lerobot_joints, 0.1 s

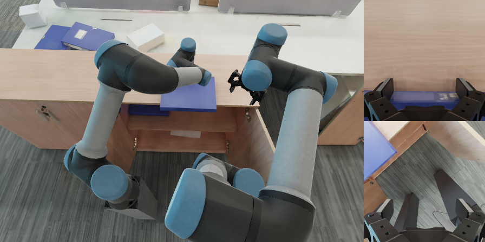R joints -203 -116 117 -89 -89 17, 329 -241 741, -3 3 -100, -64 -77 0, 85. L joints -214 -44 84 -138 -84 -33, 702 -25 430, 17 1 -99, -1 -100 -1, 85. Camera -150 2 1402, 48 -1 -88, 2 -100 2
{"right_j1.pos": -203.2, "right_j2.pos": -115.9, "right_j3.pos": 116.6, "right_j4.pos": -88.8, "right_j5.pos": -89.2, "right_j6.pos": 16.6, "right_grip.pos": 100, "left_j1.pos": -213.7, "left_j2.pos": -44.5, "left_j3.pos": 84.3, "left_j4.pos": -137.8, "left_j5.pos": -84.4, "left_j6.pos": -32.8, "left_grip.pos": 100}

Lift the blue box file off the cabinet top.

{"right_j1.pos": -203.2, "right_j2.pos": -115.9, "right_j3.pos": 116.6, "right_j4.pos": -88.8, "right_j5.pos": -89.2, "right_j6.pos": 16.6, "right_grip.pos": 100, "left_j1.pos": -214.1, "left_j2.pos": -46.5, "left_j3.pos": 87.4, "left_j4.pos": -139.3, "left_j5.pos": -84.3, "left_j6.pos": -33.3, "left_grip.pos": 100}
